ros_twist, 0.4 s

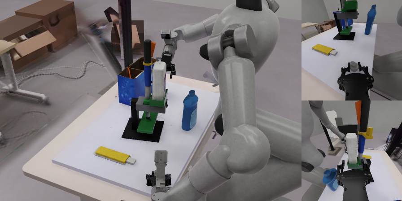R 325 -50 250, -23 96 -17, 97 24 0, 67. L 193 291 16, 40 -84 -37, -90 -44 0, 32. Camera -165 1132 935, 35 -76 -54, -91 -42 0

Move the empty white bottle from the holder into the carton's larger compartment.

right_twist: {linear: {x: -0.016, y: 0.093, z: -0.017}, angular: {x: 0.03, y: -0.01, z: 0.00}}
right_gripper: {position: 0.066}
left_twist: {linear: {x: 0.001, y: 0.000, z: -0.001}, angular: {x: 0.01, y: 0.01, z: 0.00}}
left_gripper: {position: 0.060}
